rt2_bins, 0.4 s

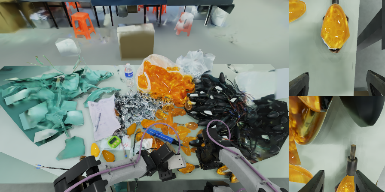R 160 -229 56, 9 2 -100, -99 -11 -10, 32. L 125 -68 82, 7 -58 -81, -99 -13 1, 64. Camera -62 75 827, 67 -2 -74, -2 -100 0

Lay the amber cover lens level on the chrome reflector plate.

0 133 115 157 128 127 129 163 128 128 128 128 128 128 74
